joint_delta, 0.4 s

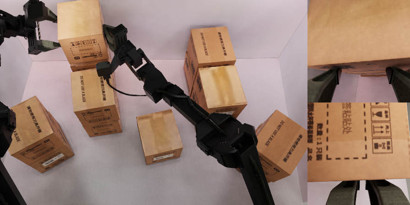R joints 35 42 -26 -6 -18 -86, 586 152 338, 77 63 2, -2 -1 100, 6. L joints 14 33 -37 137 -82 -78, 571 295 332, 35 -61 -71, -93 -16 -32, 69. Camera 11 1 985, 44 0 -90, 0 -100 0

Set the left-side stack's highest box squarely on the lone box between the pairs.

R531442555490501507499 L452453509506494469500
